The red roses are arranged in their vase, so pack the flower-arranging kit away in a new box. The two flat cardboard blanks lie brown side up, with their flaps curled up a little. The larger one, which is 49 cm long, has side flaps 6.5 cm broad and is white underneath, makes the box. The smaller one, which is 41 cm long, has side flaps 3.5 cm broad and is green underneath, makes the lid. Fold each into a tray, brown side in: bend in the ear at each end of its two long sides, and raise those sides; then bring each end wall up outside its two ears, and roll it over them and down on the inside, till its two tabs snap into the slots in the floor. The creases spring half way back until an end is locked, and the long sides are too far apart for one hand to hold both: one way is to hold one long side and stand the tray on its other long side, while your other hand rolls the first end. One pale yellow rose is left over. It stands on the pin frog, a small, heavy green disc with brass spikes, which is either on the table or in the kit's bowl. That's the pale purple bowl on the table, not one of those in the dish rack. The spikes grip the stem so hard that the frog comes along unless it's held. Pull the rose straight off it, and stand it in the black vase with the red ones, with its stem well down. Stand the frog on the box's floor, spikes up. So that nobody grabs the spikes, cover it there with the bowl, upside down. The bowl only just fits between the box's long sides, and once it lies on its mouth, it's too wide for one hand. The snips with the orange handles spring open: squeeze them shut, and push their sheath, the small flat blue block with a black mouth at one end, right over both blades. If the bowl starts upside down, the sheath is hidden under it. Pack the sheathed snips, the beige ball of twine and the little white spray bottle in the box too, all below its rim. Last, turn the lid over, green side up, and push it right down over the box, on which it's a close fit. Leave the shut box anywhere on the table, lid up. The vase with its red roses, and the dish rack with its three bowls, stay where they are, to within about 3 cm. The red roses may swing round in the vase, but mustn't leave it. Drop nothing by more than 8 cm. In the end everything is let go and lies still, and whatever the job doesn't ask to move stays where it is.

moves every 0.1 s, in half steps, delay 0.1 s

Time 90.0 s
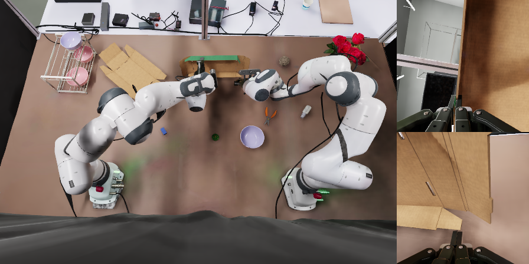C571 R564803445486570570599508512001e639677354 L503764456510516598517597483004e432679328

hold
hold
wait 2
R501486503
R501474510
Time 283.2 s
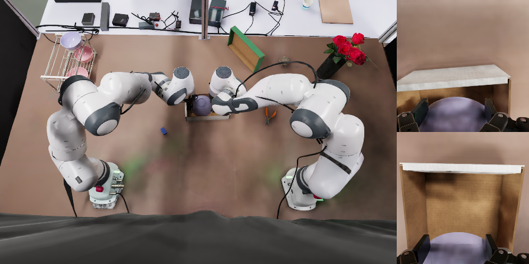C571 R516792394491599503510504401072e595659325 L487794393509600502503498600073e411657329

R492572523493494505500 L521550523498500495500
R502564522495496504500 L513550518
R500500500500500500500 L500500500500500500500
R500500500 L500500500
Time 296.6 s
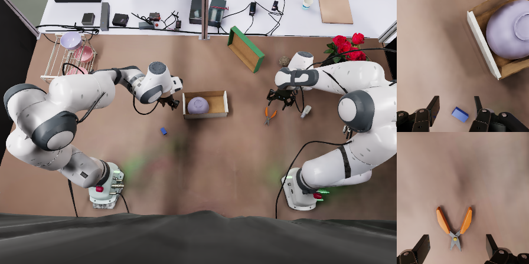C571 R609791387490595470594498465080e630646321 L455772381499600499591501459052e387640311

R488566493502508501506 L477496480499536497500
R490558494502506501500 L475494479500540496495
R491550495 L473492478501544494495
R491540500 L469490473501552494494
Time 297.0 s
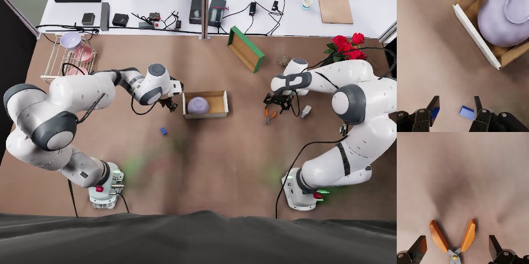C571 R609802386491595469593497463086e629650329 L454774380498600499581501442050e386640311

R491534500 L467490470499554493500
R490524501503504504495 L467490470500554491500
R492514502503502504495 L469492469500554488500
R491506504503502504490 L469492469498554487500
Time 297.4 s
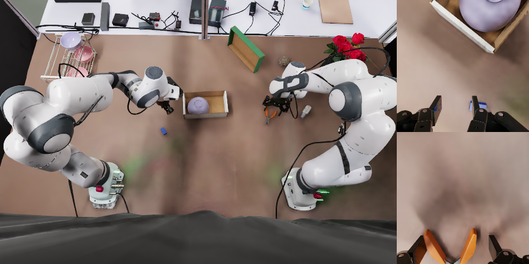C571 R609807386491595469593497463084e629652332 L451774378499600500562500422046e385639309

R493506501503504504494 L470494467498554487500
R493504501503504504481 L472494468498554487500
R497506496501504503486 L475496470498554487500
R498504495501504503473 L476496468497554485500
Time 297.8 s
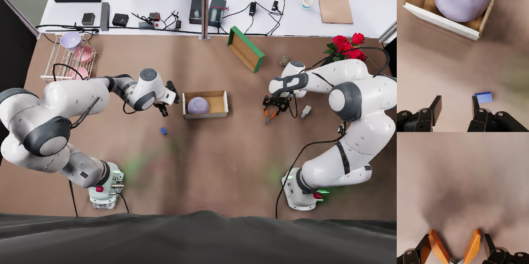C571 R607806387490595470593498463068e629652332 L448775375502600498538498407046e383638307

R503500486499504502486 L479496468497554485500
R503498486499504502474 L479498468497554485500
R500500500500500500486 L500500500500500500500
R500500500500500500489 L500500500500500500500
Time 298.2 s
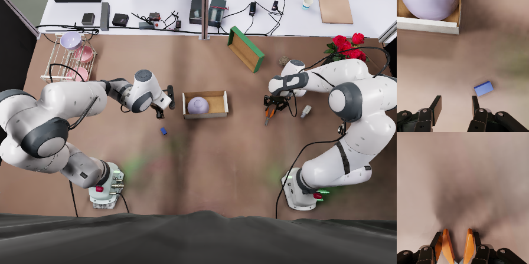C571 R607805388490595471593499463041e629652331 L446777373505600495513495401046e382638306

R499510497 L503498502
R499510497
R499510497
R497510485499502502500 L497498494499510497500
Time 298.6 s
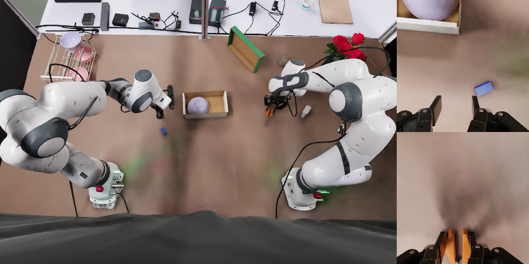C571 R607805389490595471593499463036e629652331 L446777373505600496513495401046e382638306

R497510473 L493496487499518493500
R497510473 L490494481498528487500
R497510473 L486492476497532485500
R497510473498504503463 L485496473496538482500
R497510473498504503463 L484498471496544482500
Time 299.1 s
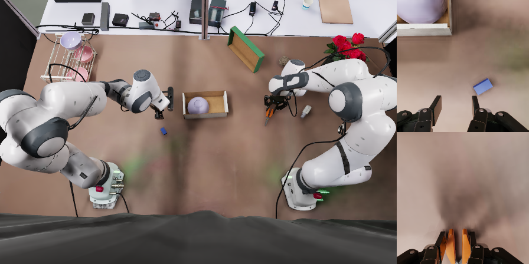C571 R607805389490595471593499463036e629652331 L446777372507600494500494400046e382638306

R479490460498516503464 L484498471497546480500
R459468450498528503490 L486500472497546480500
R453458444501530503490 L490498474498538483500
R441458437503536502490 L491498475496540482500
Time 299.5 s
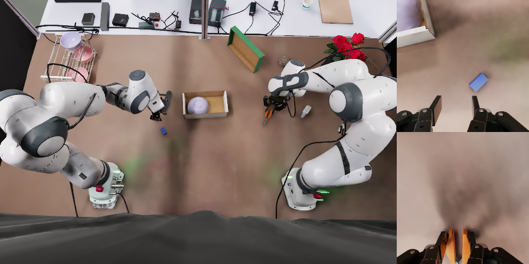C571 R604804386488595471590498456035e628651330 L444779370511599489477492403046e381638306

R437460437504544500490 L492500473497544480500
R431468434504550500490 L492504473494548478500
R431474431504552500490 L490508469492550477500
R432478432504552500490 L492512470491552479500
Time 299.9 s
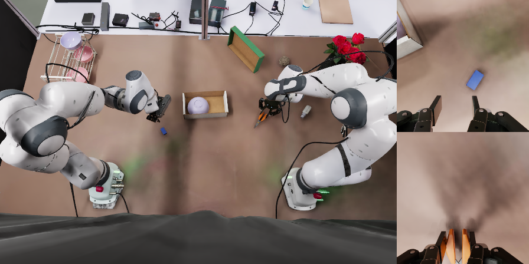C571 R593802379482595473579498438035e626648325 L443781369515598485455493411046e381638306

R434480433504552500490 L493516471491552479500
R436478434504552500490 L496518470491552479500
R439478436505554498490 L498520471488552480500
R441482437505554498490 L500520475488552480500
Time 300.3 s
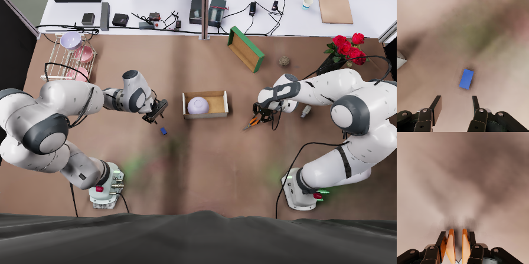C571 R581802371475594479560498420035e623646321 L441783366517596478432495426046e381638308

R446486440505550498490 L505518480488548480500
R466488454505538498490 L508512486492536482500
R478492462504532497490 L510508490492522486500
R484496471504528497490 L511502492494510490500
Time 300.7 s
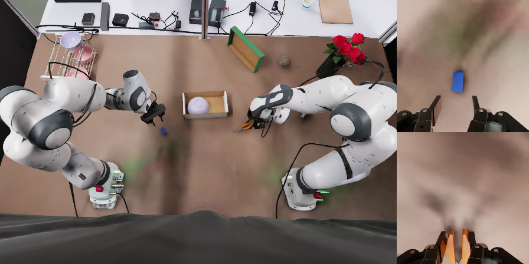C571 R571803364471595485540498409035e619645317 L440786363517594471417498444046e383639310

R487498474504526497490 L511498492494504490500
R489500475505522498490 L511496492494502490500
R490502476504520497490 L511496492494502490500
R496504482504516497490 L507496495495502493500
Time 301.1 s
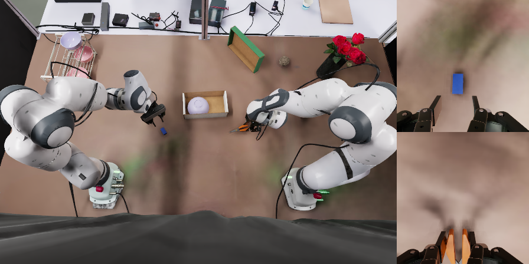C571 R567803361470595489530498404035e617645316 L440786363518594470416499446046e384639311

R503508486504510497490 L504498497
R509514491504506497490
R511516492
R512516495
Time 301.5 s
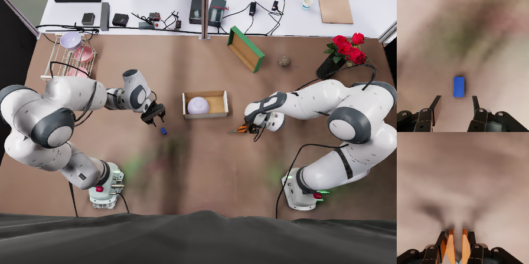C571 R565804359470595491525498403035e616645317 L441785362520593468415500447046e384639311

R511514497
R510512499
R510512499
R510512499
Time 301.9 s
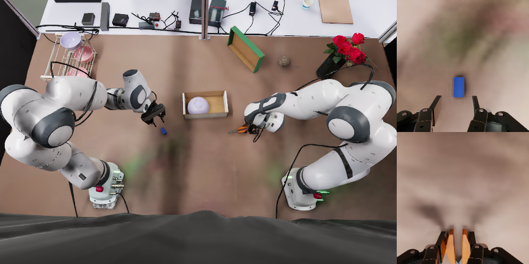C571 R565805359470595491524499403035e616645317 L441786362520593468415500447046e384639312

R510512499
R510512499
R510512499
R509512496
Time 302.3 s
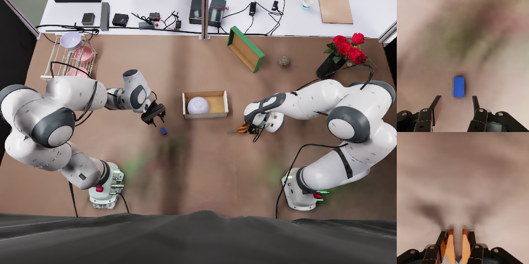C571 R565805359469595492524500403035e616645317 L441786362520593468415500447046e384639312

R509512496
R509512496
R509512496
R509512496
R509512496
R509512496
R509512496 L507528492
R509512496 L512556484
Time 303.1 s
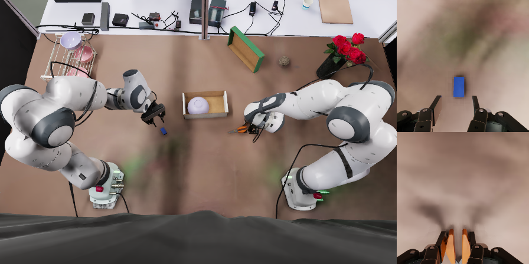C571 R565805359469595493524500403035e616646317 L441786362520592468415500447046e384640312

R509512496 L512558484
R509512496 L514572483503502502500
R509512496 L515578481505504503500
R509512496 L517574482506502501500
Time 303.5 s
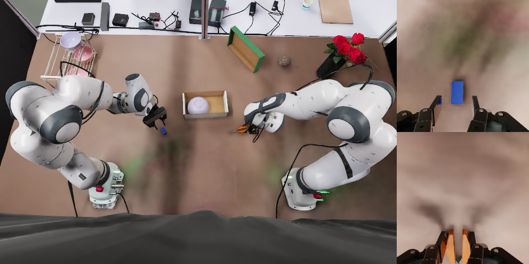C571 R565805359469595493524500403035e616646317 L442793359521592466415499447046e388642316

R509512496 L516570484
R509512496 L512552491
R510512494 L508534498
R509512496 L507522504
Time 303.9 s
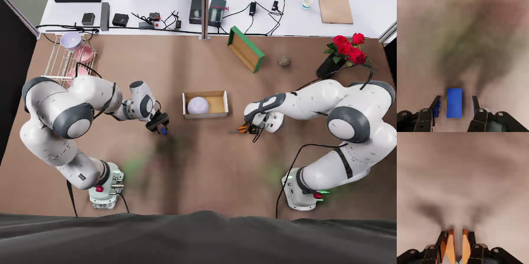C571 R565805359469595493524500403035e616646317 L444802356520592466415499447046e394645321

R509512496 L506516506
R509512496 L504512505504502500490
R509512496 L503508502504502500490
R509512496 L503508502504500500491
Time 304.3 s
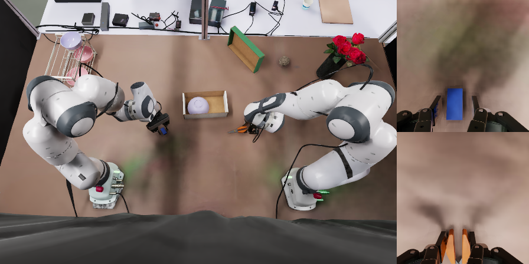C571 R565805359469595493524500403035e616646317 L444804356520592466415499448041e395646322

R510512494 L503506502
R510512494 L503506502
R509512496 L502506501
R510512494
